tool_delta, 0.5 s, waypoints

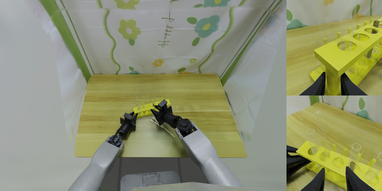R 60 736 332, -63 41 66, 73 5 68, 29. L -51 815 337, 46 20 86, 88 0 -47, 21. Base. Head -5 60. Camera 866, 0 87 50, 100 0 0

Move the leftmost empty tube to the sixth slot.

R511458531502499503501 L500499499500500500491 B500500500
